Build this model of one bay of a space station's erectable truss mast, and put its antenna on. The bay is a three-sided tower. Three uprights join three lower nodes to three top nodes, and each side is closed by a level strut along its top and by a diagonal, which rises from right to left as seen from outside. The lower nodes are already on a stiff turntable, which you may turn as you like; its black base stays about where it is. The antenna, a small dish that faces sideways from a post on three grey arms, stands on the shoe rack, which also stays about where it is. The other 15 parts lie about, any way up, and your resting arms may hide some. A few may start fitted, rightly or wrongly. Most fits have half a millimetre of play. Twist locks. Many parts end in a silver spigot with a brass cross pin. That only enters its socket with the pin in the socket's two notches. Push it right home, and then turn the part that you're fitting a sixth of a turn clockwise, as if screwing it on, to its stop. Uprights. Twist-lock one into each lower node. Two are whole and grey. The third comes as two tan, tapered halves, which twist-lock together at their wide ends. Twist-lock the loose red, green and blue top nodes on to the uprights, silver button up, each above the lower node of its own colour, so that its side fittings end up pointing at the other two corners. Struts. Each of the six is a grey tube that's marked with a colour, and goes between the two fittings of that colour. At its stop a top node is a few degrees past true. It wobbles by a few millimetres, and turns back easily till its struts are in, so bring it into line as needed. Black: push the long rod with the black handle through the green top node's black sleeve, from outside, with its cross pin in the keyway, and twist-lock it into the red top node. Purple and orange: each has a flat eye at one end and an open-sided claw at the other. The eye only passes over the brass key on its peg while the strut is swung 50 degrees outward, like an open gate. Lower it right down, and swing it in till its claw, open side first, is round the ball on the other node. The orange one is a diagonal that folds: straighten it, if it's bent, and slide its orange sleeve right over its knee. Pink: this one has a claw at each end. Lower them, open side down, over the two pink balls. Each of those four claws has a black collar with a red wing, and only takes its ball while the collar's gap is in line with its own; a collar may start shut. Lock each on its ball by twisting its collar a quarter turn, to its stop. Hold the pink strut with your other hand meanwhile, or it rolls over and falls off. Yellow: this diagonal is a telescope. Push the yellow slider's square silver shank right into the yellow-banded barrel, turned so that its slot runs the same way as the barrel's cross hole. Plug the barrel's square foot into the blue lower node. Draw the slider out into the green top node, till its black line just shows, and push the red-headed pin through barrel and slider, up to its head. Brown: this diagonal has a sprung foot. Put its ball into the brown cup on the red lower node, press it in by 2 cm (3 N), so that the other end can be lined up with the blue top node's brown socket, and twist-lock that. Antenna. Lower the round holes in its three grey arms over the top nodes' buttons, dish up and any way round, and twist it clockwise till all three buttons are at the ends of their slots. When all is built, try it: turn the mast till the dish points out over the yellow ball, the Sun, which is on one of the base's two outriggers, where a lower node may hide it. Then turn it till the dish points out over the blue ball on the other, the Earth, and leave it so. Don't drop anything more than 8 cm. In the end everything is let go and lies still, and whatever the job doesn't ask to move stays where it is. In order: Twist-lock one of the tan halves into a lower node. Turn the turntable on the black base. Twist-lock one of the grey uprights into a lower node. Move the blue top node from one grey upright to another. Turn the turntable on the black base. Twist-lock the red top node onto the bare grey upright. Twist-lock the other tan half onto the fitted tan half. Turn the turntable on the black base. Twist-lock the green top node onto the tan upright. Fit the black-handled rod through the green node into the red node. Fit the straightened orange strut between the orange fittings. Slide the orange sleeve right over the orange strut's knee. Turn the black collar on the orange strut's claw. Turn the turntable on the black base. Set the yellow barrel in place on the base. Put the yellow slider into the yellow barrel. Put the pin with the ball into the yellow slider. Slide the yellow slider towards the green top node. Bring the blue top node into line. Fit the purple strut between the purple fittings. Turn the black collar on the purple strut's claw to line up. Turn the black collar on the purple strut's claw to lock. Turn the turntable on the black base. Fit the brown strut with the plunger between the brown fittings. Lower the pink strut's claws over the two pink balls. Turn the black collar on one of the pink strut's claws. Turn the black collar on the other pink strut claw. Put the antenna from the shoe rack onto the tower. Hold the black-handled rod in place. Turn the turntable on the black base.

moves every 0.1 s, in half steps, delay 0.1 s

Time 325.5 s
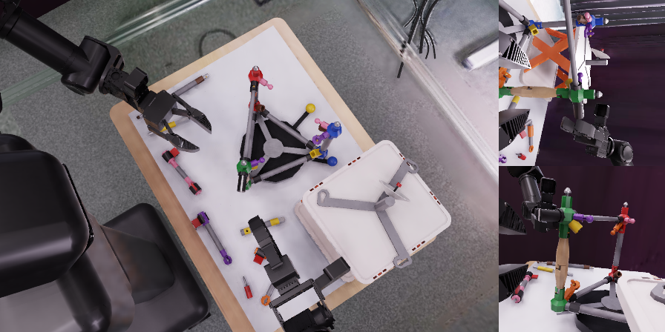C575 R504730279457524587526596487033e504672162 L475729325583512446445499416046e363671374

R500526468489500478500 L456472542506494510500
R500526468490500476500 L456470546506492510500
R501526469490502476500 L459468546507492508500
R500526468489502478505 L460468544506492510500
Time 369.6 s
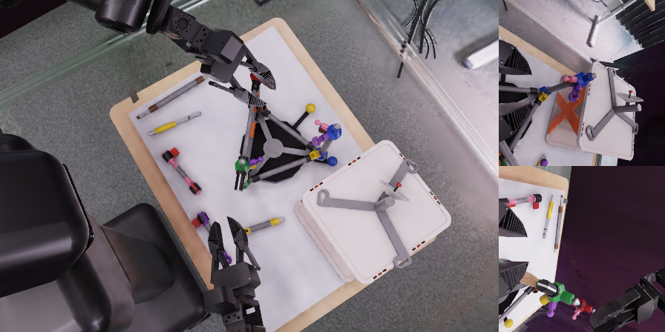C575 R487724279476524594590468531027e496665151 L513703341571564470447520418035e389657381

L543496485493502505500
L544500490494500503500
L558508486490502506500
L564508480489502508500
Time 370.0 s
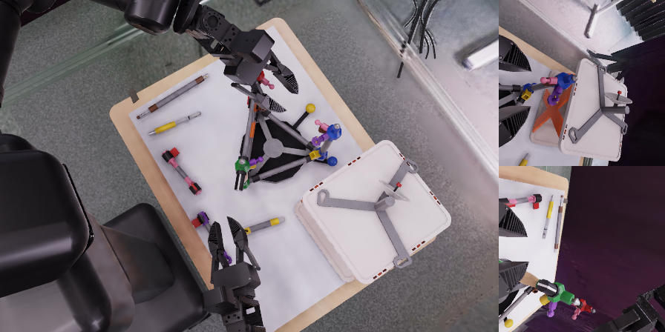C575 R487724279476524594590468531027e496665151 L524702336567565464444512418040e402659379

L545506493493500505500
L537508495495500504500
L536510497495500504500
L533510493
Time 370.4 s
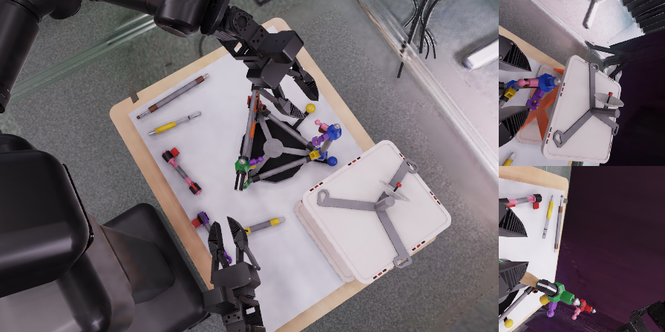C575 R487724279476524594590468531027e496665151 L534703333564565459443506418040e413660376

L528510499496500503500
L522508498
L517506503499500502500
L515506502
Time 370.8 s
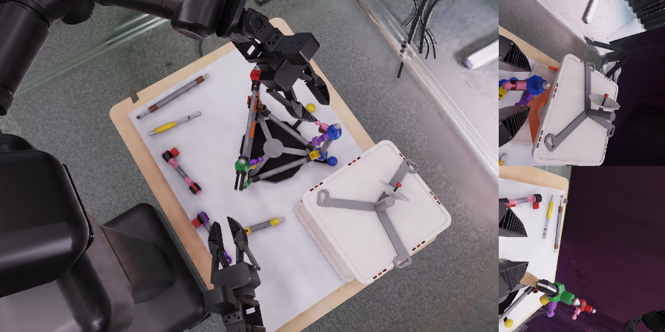C575 R487724279476524594590468531027e496665151 L539705332563565457442503419040e419661374

L513506501497500501500
L512506500
L512508502498500503500
L511508501
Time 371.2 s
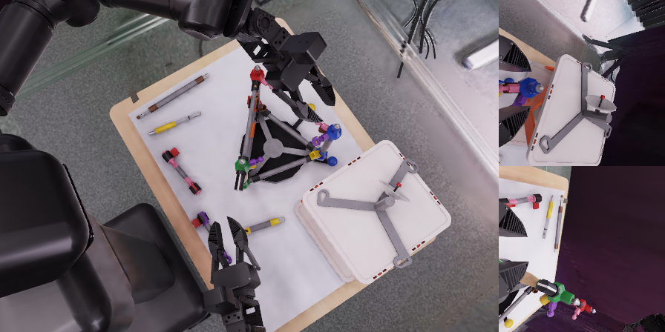C575 R487724279476524594590468531027e496665151 L542705332563564456442501419040e421661373

L505506503
L501504503e501510498
L501504503
hold
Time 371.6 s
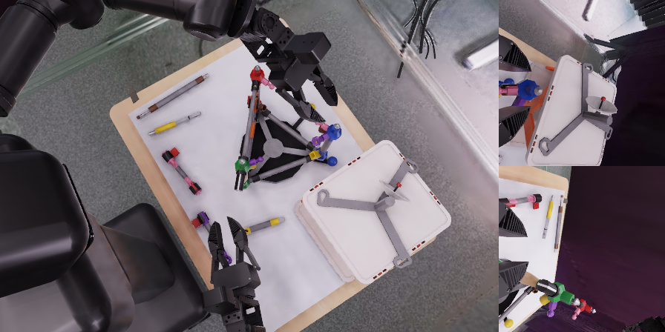C575 R487724279476524594590468531027e496665151 L543705332562565456442501419040e423661372

hold
L499504502
L499504502
L499504502
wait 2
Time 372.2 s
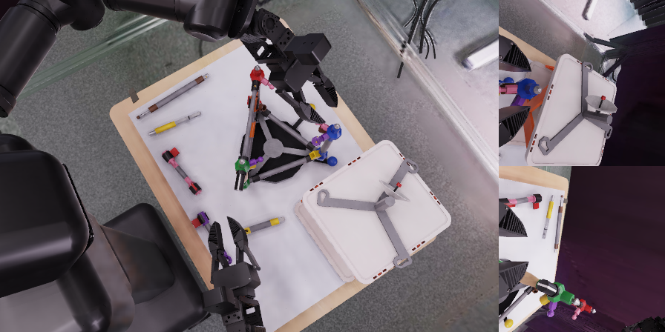C575 R487724279476524594590468531027e496665151 L543706331562565456441500419040e424662372

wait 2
L515516490
L531532476
L530534471498500499496
L521526479
L515516490498500499487
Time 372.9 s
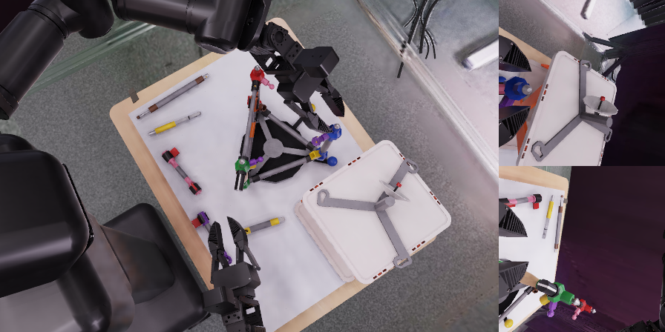C575 R487724279476524594590468531027e496665151 L548710328563564456442501419039e427664369

L512512491500500500489
L508510493500500500483
L507508492500500500488
L505506496499500502492
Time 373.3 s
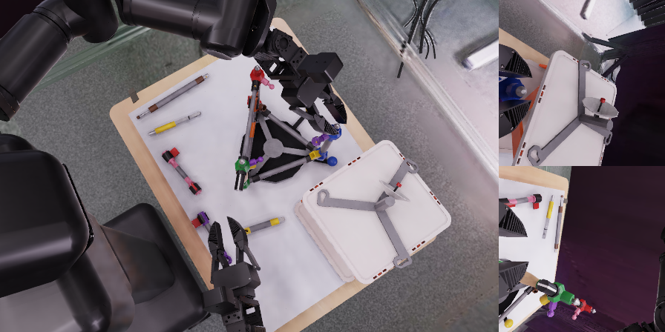C575 R487724279476524594590468531027e496665151 L550713326563564456442501419023e429666368

hold
L494500478500510500500
L489498457500520500500
L485498448500524500500
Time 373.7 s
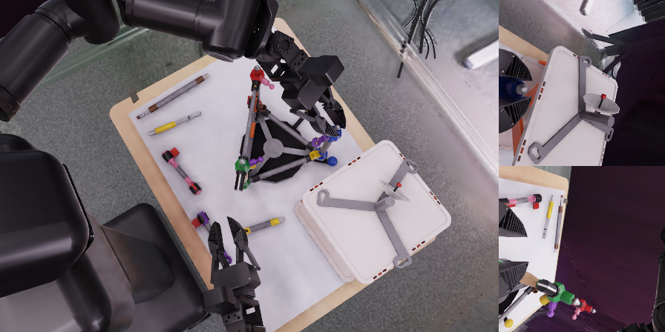C575 R487724279476524594590468531027e496665151 L549713324561564453439500421019e430666367

L480498441498526499500
L474498440498526499500
L470498442499526502500
L467498445499526502500e502510497
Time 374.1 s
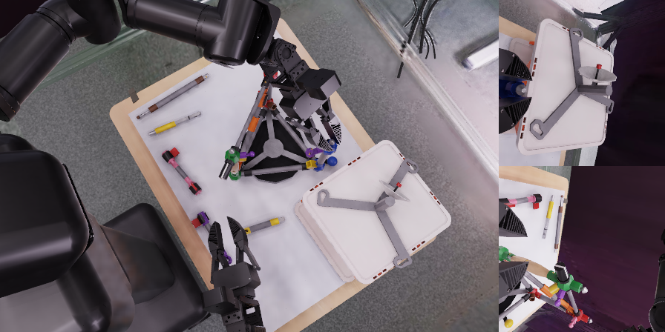C575 R487724279476524594590468531027e496665151 L546713315553564444427501432019e431665367

L464498450500526500500e498512499
L458498452497524501500
L456498455497524501500
L463498468498520499500
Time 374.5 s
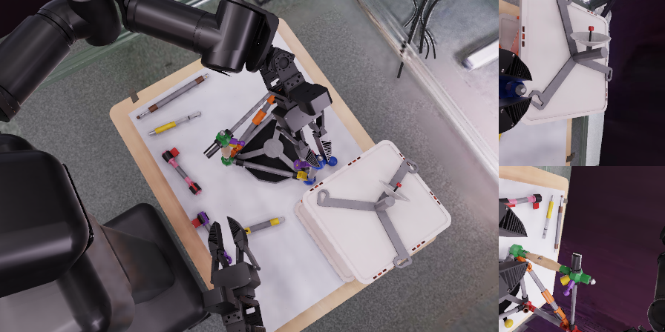C575 R487724279476524594590468531027e496665151 L538713307542565436416501445019e431666366

L470498476500516500500
L474498481499514502500
L477498483499512502500
L485500489500508500500
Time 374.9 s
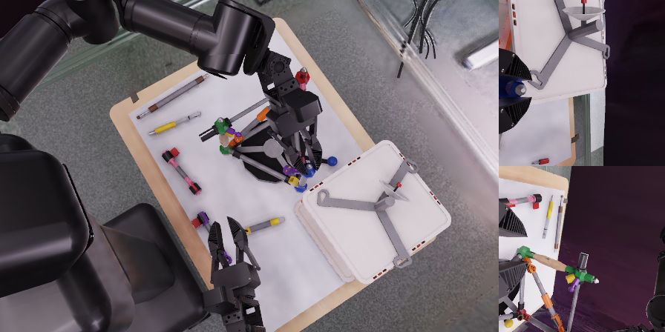C575 R487724279476524594590468531027e496665151 L533713303535564432411501454019e430666367

L492500493
L496498495499502502522
L496498495499502502522
L497498496500500500516
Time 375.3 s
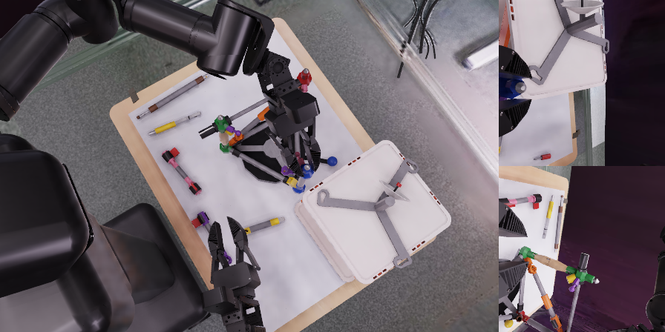C575 R487724279476524594590468531027e496665151 L532713302534564431410500456029e429666367

L499498497500500500506
hold
hold
hold
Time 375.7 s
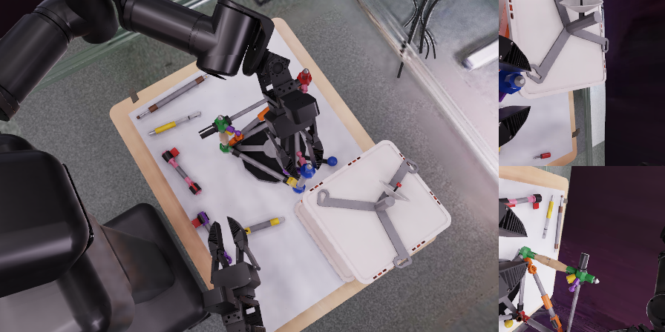C575 R487724279476524594590468531027e496665151 L532713302534564431410500456040e429666368

hold
L493484517
L483470534
L481458547
L481456542
L491472525e483500509
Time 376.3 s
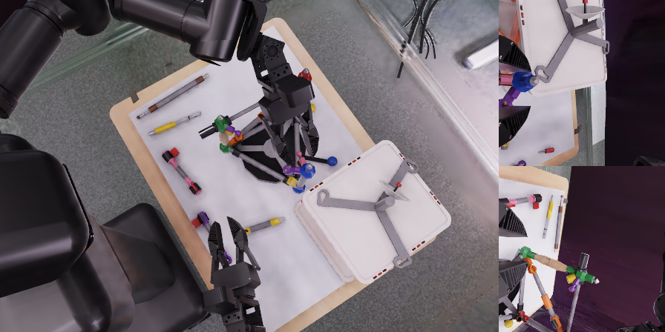C575 R487724279476524594590468531027e496665151 L528708308533565431410500456040e426664370

L498490508e495510502
L497500496
L497500496
hold
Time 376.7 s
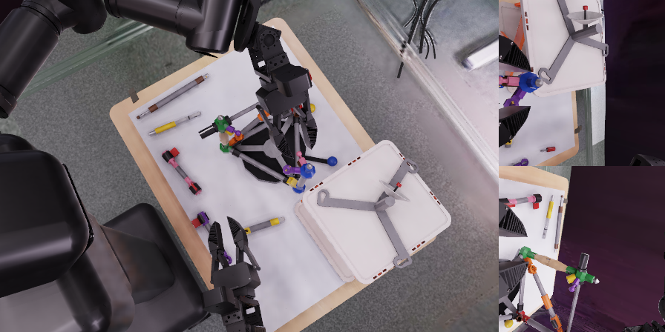C575 R487724279476524594590468531027e496664151 L527705311534565431410500456040e423664372

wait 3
R508504493497494494500 L476492514498494499500
R515508485492488486500 L451486530497486496500
R525506484489486483500 L442482539497484496500
R523508488486486483500 L439484532497486496500
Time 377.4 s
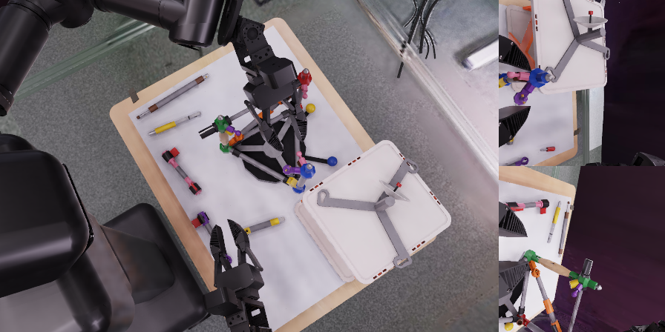C575 R488725277472530591586465538027e496663151 L521703315539563433413501450040e415663375

R525510489487486482500 L439486532496486495500
R522508489489486483500 L439490532497486496500
R523512492488486484506 L439490532497486496500
R522514494489486483506 L437490531497484496500e409504507
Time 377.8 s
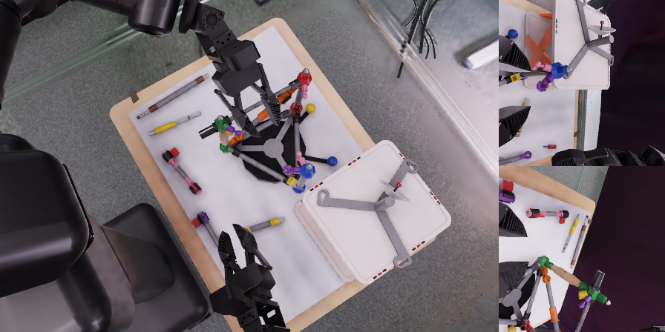C575 R491727274466541585577460550028e497661151 L509701322548561436419502441040e397663379

R522514498489486483505 L440494533497484498500e410502500
R521516500488486484500 L437496531495486497500
R521516500489486483500 L437498536496484495500
R521516500489486483500 L438500534497484496500
